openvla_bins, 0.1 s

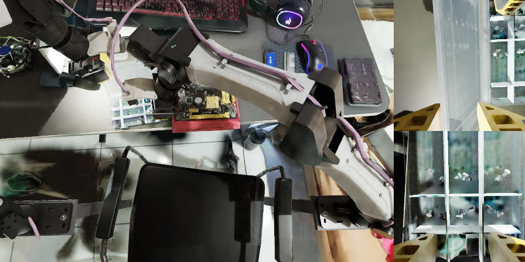R -108 -70 578, -38 33 86, -19 -94 28, 43. L -228 -157 536, 32 23 92, 16 94 -29, 30. Camera 559, 1 -28 -96

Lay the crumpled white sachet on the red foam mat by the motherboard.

128 126 128 128 128 128 118 128 128 128 128 128 128 78
